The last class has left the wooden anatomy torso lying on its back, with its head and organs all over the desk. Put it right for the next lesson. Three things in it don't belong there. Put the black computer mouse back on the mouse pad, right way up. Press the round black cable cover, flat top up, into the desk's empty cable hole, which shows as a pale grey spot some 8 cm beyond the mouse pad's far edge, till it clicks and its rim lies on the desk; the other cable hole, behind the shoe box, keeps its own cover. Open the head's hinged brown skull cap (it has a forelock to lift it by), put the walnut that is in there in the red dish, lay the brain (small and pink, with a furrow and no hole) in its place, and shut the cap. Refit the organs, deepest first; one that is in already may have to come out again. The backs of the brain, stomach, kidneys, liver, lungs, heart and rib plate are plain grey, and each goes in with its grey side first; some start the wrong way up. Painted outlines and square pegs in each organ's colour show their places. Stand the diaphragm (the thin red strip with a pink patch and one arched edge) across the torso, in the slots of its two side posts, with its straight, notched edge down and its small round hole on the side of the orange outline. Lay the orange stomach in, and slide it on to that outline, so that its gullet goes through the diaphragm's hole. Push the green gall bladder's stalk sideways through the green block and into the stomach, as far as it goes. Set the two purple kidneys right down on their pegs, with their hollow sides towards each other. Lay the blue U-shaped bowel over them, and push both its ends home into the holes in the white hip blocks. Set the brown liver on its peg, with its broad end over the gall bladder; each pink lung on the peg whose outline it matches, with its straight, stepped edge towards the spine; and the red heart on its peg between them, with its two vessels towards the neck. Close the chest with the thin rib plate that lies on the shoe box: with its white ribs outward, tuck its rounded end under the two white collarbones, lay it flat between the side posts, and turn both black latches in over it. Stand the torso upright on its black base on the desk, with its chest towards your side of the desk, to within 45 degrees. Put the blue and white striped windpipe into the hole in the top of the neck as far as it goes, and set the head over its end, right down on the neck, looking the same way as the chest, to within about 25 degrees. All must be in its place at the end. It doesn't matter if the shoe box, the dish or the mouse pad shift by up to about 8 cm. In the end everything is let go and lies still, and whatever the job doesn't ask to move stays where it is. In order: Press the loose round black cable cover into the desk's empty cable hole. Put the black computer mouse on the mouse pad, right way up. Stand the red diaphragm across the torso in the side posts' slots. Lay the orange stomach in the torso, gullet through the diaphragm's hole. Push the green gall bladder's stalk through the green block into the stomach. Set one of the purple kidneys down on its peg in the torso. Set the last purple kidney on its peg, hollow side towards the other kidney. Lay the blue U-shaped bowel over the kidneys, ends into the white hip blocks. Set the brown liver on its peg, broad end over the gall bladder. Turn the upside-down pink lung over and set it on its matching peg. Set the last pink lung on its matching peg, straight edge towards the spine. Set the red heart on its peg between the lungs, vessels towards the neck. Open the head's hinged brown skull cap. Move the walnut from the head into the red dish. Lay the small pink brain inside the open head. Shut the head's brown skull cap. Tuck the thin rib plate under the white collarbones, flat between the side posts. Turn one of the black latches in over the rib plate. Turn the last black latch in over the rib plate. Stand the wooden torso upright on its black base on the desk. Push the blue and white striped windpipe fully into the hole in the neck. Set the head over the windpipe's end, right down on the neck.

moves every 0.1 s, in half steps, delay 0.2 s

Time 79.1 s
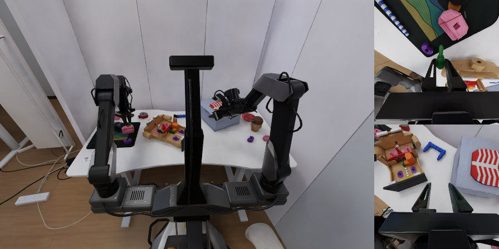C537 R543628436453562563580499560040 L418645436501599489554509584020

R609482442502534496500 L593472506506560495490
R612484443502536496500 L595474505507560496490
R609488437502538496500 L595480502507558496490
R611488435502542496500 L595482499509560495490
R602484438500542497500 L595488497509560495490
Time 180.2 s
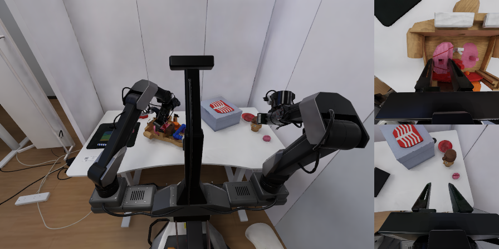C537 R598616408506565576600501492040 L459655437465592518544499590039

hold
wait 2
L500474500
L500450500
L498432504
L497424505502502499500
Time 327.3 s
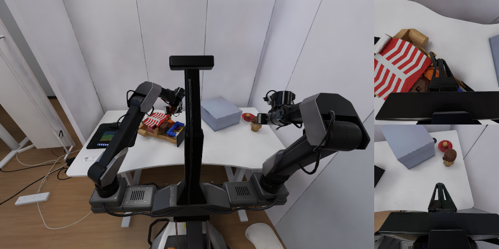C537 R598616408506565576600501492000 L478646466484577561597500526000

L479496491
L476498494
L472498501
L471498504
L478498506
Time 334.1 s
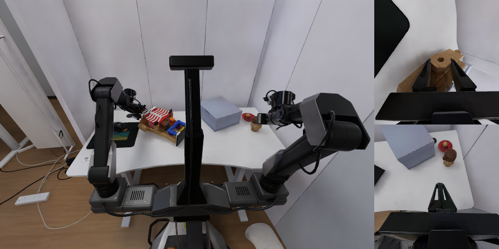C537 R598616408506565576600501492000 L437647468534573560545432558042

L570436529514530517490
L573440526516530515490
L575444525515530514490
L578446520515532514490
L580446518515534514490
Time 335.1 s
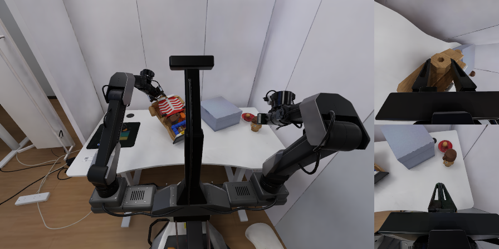C537 R598616408506565576600501492000 L465623480541568560579440514042

L582456484519534510490
L580452476522534510490
L577448470525534507490
L572450458525534507490
L569450448525534507490
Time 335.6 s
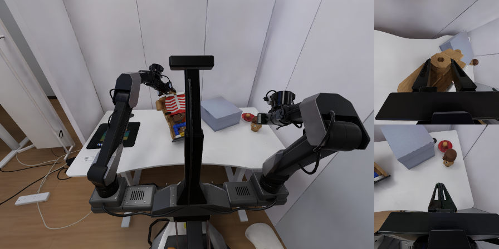C537 R598616408506565576600501492000 L482614478551563559583447484042

L559448440527532506490
L553450433528530505490
L541452425529526506490
L531454420531522505490
L518458418531516505490
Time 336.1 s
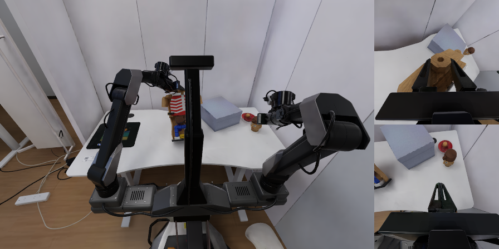C537 R598616408506565576600501492000 L496605468562553558578457455042

L513462414531512505490
L508468411531506505490
L506472410531504505490
L505478414530504503490
L504484419527504503490
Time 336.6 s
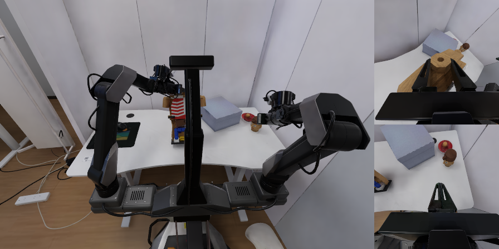C537 R598616408506565576600501492000 L500597451565539565575473440042

L504490428522504504490
L502494435520504504490
L501498443517504504490
L501500449515504502490
L500502455514502504490
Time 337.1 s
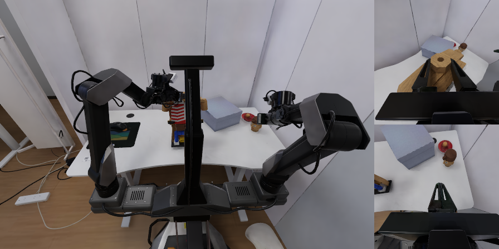C537 R598616408506565576600501492000 L502595436565527571576487436042

L501504459513502502490
L501504465510502502490
L501506467508502503490
L499506472508502503490
L500506473507502502490
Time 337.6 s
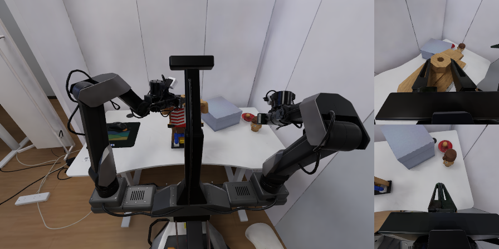C537 R598616408506565576600501492000 L502594427565519573575495434042

L499506477505502503490
L497506479505500503490
L498506486
L498506491
L499504496
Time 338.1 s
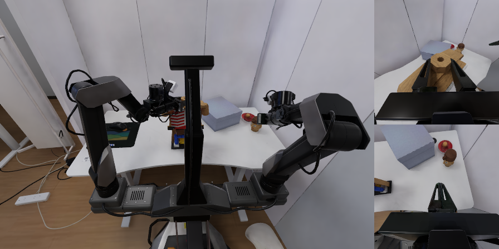C537 R598616408506565576600501492000 L502595422565515574575499434042

L497506497
L497504497
L497504497
L497504497
L497504497
L497502500
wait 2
L498502501500500500525
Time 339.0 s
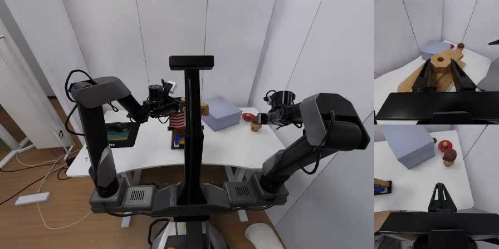C537 R598616408506565576600501492000 L502595421566515574575500434042

L498502501500500500525
L498500501500500500516
hold
hold
hold
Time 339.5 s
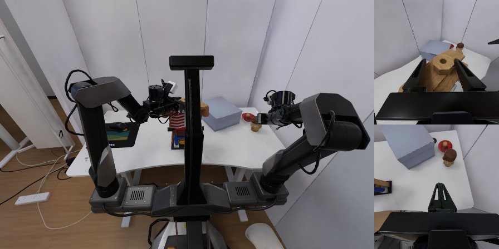C537 R598616408506565576600501492000 L502595421566515574574500433065

hold
L488496486
L476494473
L472494468
L477492470
L482492476
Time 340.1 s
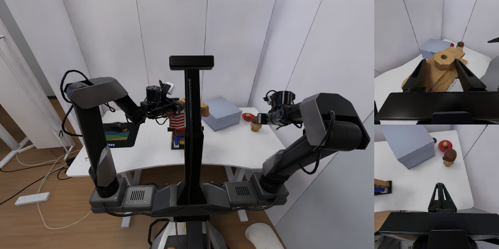C537 R598616408506565576600501492000 L500596419565516574575500434065

L487492479
L491494484
L495496486
L497496487
L498498489
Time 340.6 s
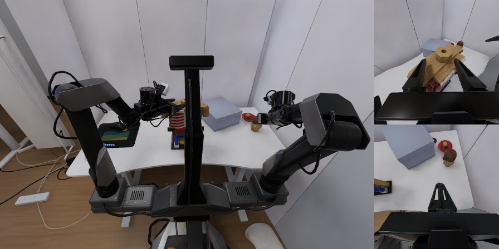C537 R598616408506565576600501492000 L495594415565515574575500434065

L501498492
L500500494
L503500495
L503500495
L503502497
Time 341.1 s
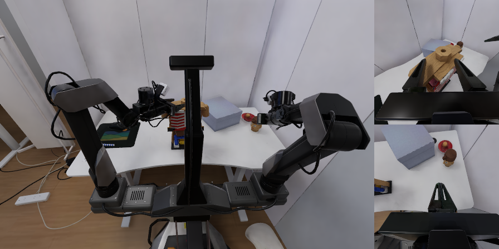C537 R598616408506565576600501492000 L495594414565515574575500434065

L503502497
L503502497
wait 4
L500478500491506514462
L503456500481510527462
L473438494485512534476
L444450485487514540495
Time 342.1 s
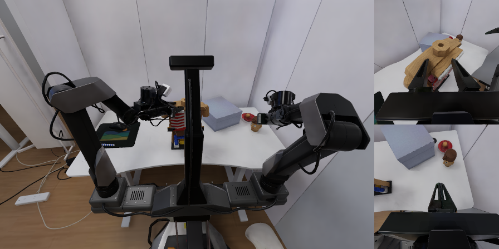C537 R598616408506565576600501492000 L496596412566528570572502431042

L412478481483510547500
L398490480484508549500
L386502482485508550500
L383510485485506553500
L377516493485504553500
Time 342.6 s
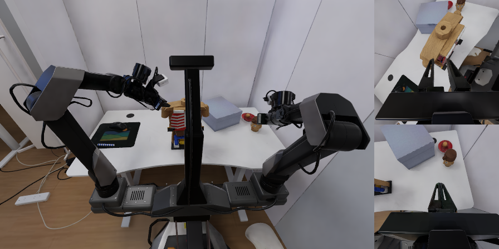C537 R598616408506565576600501492000 L480593406555564553557518420028

L378520497485506553500
L377530509482504553500
L378536516479504552500
L382544526478504548500
L385550529476504545500
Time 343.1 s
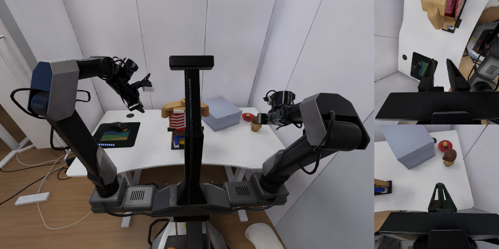C537 R598616408506565576600501492000 L451598403523589539534530411028

L387560532476504542500
L391564534475506538500
L397572531474506534500
L400578529474504531500
L405586522475504527500
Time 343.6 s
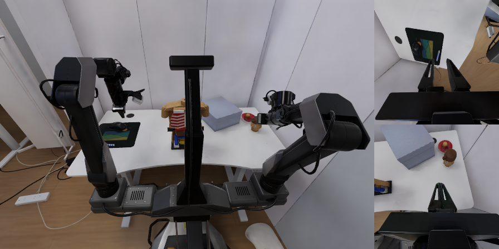C537 R598616408506565576600501492000 L424611409489597521514522403028

L410594515473506524500
L417602508474506522500
L424608508477504520500
L439606500481502514500
L451600495486502512500
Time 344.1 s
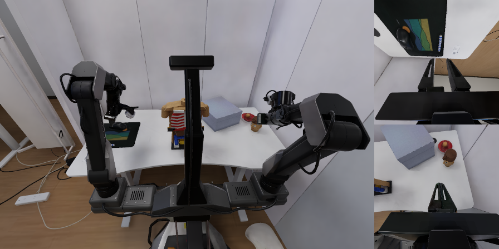C537 R598616408506565576600501492000 L403631415467594506502507400028

L466582495491502508500
L478568493492500507500
L485550495
L490540495497502503500
L492532497500502503500
